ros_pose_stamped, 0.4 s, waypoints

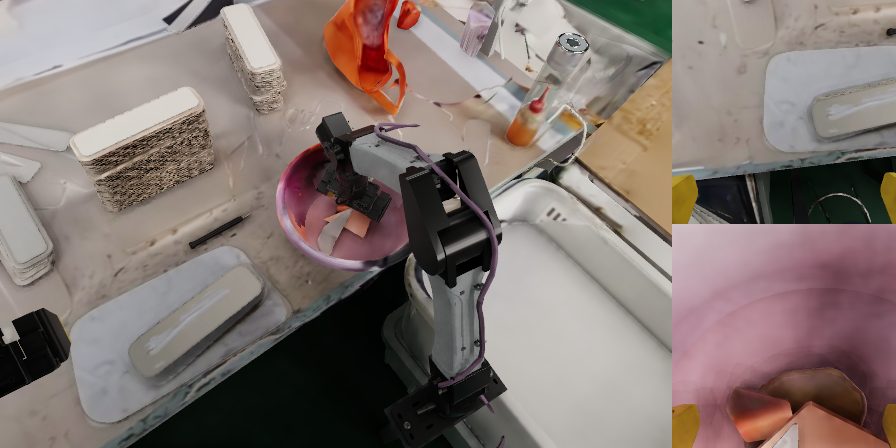R 420 -283 34, 14 -19 -97, -85 -53 -2, 92. L 274 278 312, 47 0 -88, 3 -100 1, 94. Camera 9 22 811, 42 -27 -86, -48 -88 4
right_pose: {position: {x: 0.4199, y: -0.2825, z: 0.0344}, orientation: {x: 0.867, y: -0.484, z: 0.111, w: 0.049}}
right_gripper: {position: 0.0917}
left_pose: {position: {x: 0.2743, y: 0.2775, z: 0.3122}, orientation: {x: 0.971, y: 0.013, z: 0.240, w: 0.001}}
left_gripper: {position: 0.0944}

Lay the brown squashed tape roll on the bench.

right_pose: {position: {x: 0.4168, y: -0.2829, z: 0.0178}, orientation: {x: 0.870, y: -0.478, z: 0.100, w: 0.067}}
right_gripper: {position: 0.0924}
left_pose: {position: {x: 0.2742, y: 0.2775, z: 0.3124}, orientation: {x: 0.971, y: 0.013, z: 0.240, w: 0.002}}
